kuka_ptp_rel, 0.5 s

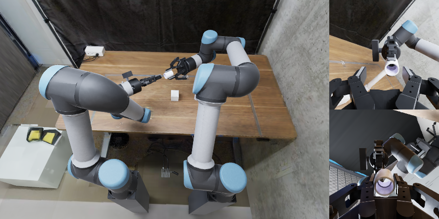R joints -186 -50 67 -17 -40 -45, 515 24 283, -57 82 0, -59 -40 -70, 31. L joints -195 -70 135 -239 -129 -41, 488 96 284, 58 -81 -10, -54 -46 70, 64. Camera -195 29 1016, 55 2 -84, 3 -100 0

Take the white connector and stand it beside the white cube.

R: PTP_REL {A1 0.25, A2 1.21, A3 -1.31, A4 1.89, A5 0.28, A6 -1.49}
R: GRIP(0.0)
